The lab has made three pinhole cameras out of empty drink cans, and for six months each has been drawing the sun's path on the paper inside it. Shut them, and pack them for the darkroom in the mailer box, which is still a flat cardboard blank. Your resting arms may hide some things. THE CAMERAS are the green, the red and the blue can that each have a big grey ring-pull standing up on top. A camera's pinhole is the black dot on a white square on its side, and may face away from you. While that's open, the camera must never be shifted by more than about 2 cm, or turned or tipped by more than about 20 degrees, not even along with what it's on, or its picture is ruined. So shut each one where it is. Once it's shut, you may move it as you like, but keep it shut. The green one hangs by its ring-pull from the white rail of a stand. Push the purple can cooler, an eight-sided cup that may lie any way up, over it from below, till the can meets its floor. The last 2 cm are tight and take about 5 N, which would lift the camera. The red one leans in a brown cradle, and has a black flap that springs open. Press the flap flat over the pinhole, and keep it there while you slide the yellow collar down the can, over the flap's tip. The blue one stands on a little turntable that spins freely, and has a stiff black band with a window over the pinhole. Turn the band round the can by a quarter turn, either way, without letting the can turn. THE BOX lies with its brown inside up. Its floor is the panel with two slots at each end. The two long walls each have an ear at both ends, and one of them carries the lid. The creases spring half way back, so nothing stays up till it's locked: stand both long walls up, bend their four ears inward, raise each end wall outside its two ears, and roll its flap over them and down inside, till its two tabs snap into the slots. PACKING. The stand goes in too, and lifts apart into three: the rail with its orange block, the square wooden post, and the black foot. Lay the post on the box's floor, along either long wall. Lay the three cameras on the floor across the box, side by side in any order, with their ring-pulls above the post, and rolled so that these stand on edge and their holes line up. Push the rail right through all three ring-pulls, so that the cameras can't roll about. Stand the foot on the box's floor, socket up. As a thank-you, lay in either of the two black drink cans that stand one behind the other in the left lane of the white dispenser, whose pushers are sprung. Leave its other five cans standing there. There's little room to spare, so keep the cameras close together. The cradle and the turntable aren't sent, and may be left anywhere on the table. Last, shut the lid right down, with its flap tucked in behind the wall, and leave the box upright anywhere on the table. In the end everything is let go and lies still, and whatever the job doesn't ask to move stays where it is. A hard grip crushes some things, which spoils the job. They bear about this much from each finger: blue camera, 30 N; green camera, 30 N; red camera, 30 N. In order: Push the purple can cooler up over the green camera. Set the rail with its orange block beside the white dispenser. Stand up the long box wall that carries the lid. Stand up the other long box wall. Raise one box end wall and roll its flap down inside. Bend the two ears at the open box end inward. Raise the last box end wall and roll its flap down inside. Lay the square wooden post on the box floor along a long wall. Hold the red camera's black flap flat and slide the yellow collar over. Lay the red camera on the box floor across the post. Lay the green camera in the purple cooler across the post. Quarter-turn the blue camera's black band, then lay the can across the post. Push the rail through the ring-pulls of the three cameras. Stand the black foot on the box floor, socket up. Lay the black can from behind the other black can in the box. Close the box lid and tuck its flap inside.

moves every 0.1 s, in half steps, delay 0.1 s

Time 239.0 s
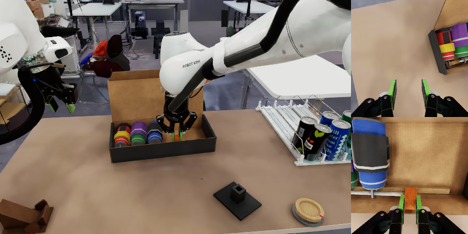C531 R501628420500600499599500516022e584528342 L416594412504594534599500489045e387511276

R476500498
R476500496
R474500495
R476500498
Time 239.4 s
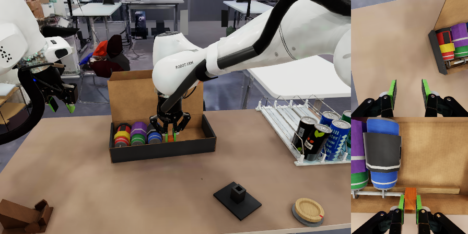C531 R495628419500600499599500516022e581531343 L416594412504594534599500489045e387511276

R478500498
R482500498
R484500498
R492502499
